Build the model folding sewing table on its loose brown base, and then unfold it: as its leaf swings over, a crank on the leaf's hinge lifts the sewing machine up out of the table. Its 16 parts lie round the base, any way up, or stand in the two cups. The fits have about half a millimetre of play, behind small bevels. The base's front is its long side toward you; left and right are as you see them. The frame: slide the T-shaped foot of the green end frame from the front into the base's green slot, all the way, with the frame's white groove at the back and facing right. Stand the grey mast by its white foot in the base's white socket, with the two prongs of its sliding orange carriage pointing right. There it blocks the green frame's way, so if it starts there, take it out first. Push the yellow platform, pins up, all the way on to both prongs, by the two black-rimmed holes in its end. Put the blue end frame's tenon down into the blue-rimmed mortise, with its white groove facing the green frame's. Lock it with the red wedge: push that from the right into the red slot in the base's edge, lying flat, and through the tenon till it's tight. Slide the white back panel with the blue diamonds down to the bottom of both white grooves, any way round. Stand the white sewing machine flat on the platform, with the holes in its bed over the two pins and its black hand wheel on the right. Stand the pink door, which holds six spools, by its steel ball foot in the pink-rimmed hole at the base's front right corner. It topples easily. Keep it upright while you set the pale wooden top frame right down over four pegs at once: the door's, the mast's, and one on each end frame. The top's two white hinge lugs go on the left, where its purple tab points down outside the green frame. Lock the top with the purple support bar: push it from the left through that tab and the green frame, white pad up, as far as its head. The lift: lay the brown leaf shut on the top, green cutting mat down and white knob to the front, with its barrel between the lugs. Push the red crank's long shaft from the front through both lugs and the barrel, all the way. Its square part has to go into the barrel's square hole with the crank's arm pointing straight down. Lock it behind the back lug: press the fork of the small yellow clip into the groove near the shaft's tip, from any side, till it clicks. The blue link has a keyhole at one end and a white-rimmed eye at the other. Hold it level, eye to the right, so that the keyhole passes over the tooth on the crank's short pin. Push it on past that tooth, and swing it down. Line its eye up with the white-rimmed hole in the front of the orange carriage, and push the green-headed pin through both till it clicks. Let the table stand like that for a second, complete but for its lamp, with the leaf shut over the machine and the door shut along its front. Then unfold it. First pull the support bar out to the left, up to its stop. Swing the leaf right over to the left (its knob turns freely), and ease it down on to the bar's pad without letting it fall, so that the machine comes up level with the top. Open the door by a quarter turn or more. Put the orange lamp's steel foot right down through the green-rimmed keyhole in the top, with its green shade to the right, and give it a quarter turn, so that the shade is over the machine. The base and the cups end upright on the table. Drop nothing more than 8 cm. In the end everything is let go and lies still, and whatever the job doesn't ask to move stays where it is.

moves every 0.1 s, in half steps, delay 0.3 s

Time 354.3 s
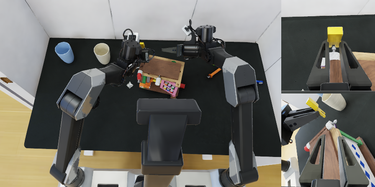C567 R522690385407530523538573557021 L500692387531549581595480477018

hold
hold
L502508499
L503512497
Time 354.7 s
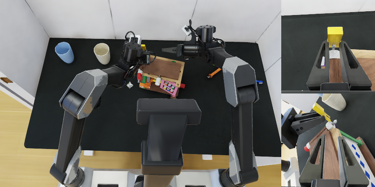C567 R522690385407530523538573557021 L501693387531550581595480476018

L503510497
L503514497
L503514497
L503518497
L503516497
L502512499
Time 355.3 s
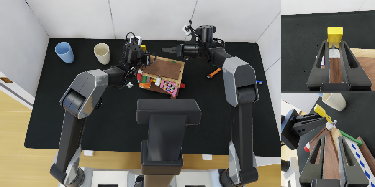C567 R522690385407530523538573557021 L501695387531550581595480476018

L502506499
hold
hold
hold
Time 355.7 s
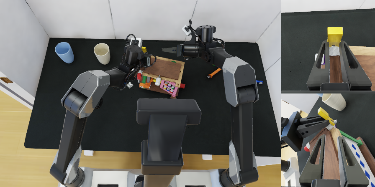C567 R522690385407530523538573557021 L501697387531550581595480476018

L502506499
L503512500
L504516499
L503516497
L502516499
L502514499
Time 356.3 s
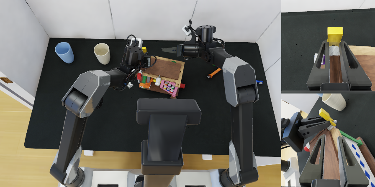C567 R522690385407530523538573557021 L502697387531549581595480476018

L502514499
L502510499
L502506499
L500506497
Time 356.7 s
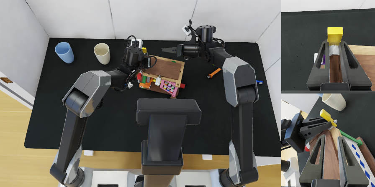C567 R522690385407530523538573557021 L502699387531549581595480476018

L502506499
L500506500
L500504500
L500504500
L500504500
L500504500
hold
L500504500
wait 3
L502506499
L502508499
L502510499
L502514499
L500514497
L502514496
L501512494
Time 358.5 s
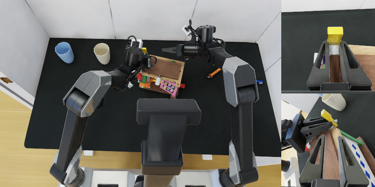C567 R522690385407530523538573557021 L502699387531549582595480476018

L501512494
L501512494
L501512494
L499512496
L501512494
L501512494
L501512494
L499512496
L502512496
L502512496
L499504498
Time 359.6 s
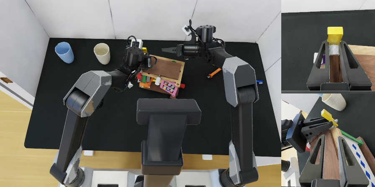C567 R522690385407530523538573557021 L502699387531548582595479476018

L496496501
L496490501
L494486502
L494486502
L494486502
L496486501
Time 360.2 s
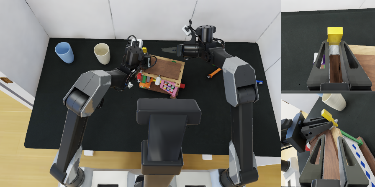C567 R522690385407530523538573557021 L502699387531550581595480476018

L496486501
L497486503
L497486503
L498488504
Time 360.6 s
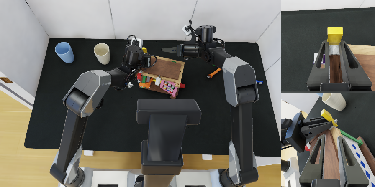C567 R522690385407530523538573557021 L502699387531551580595480476018

L500490503
L500490503
L500492503
L500492503
L501494502
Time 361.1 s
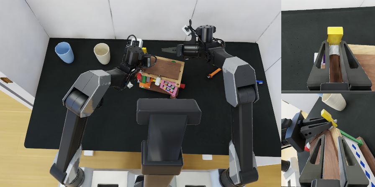C567 R522690385407530523538573557021 L502699387531551580595480476018

L501496502
L501496502
L501496502
L501496502
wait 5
L500504500
L503510497
L502516496
L502516496
L500514497
